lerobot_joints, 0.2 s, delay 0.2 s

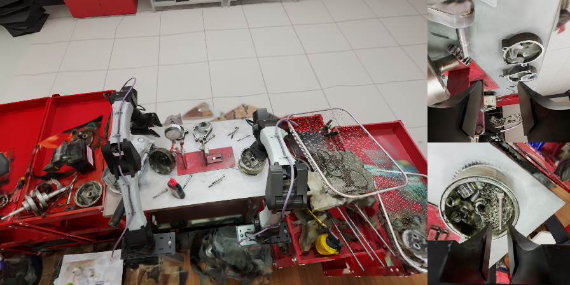R joints -3 93 71 -60 13 51, 293 -256 102, 12 -23 -97, -82 -57 3, 21. L joints 4 143 143 -88 14 -74, 477 187 110, 5 -24 -97, 97 -21 10, 50. Camera -130 -44 974, 51 -2 -86, -9 -100 -3
{"right_j1.pos": -3.0, "right_j2.pos": 92.7, "right_j3.pos": 70.7, "right_j4.pos": -60.2, "right_j5.pos": 12.9, "right_j6.pos": 51.3, "right_grip.pos": 24, "left_j1.pos": 3.5, "left_j2.pos": 142.7, "left_j3.pos": 142.8, "left_j4.pos": -88.0, "left_j5.pos": 14.1, "left_j6.pos": -73.7, "left_grip.pos": 58}

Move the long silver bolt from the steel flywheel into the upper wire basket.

{"right_j1.pos": -3.5, "right_j2.pos": 93.3, "right_j3.pos": 68.0, "right_j4.pos": -56.3, "right_j5.pos": 12.8, "right_j6.pos": 50.6, "right_grip.pos": 26, "left_j1.pos": 3.5, "left_j2.pos": 142.7, "left_j3.pos": 142.8, "left_j4.pos": -88.0, "left_j5.pos": 14.1, "left_j6.pos": -73.7, "left_grip.pos": 58}
